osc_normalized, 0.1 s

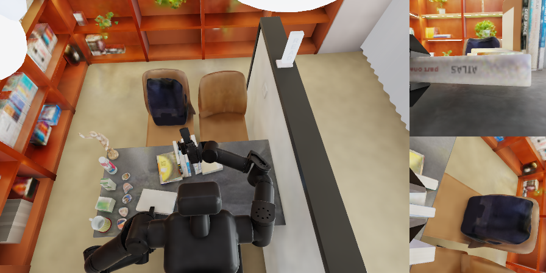R 530 96 293, 69 31 -65, 36 -93 -7, 32. L 196 309 49, 98 -4 -19, -19 0 -98, 26. Camera -109 -29 1480, 49 0 -87, -5 -100 -2

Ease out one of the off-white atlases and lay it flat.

[0.000, 0.000, 0.000, 0.000, 0.000, 0.000, 0.42, 0.000, 0.000, -0.014, 0.031, 0.000, -0.015, 1.00]
